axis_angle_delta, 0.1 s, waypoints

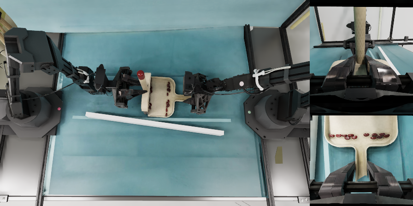R 64 -129 19, 3 52 -85, 100 -7 0, 25. L 73 38 112, -8 -97 23, -100 8 -1, 18. Camera -162 14 795, 25 -2 -97, 1 -100 3

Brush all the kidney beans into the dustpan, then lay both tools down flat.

right position: -0.3 -0.4 -0.7; rotation: -0.85 0.20 0.49 1.7; gripper: 0.0
left position: -0.2 -2.3 0.2; rotation: -0.26 0.56 -0.79 0.3; gripper: 0.0
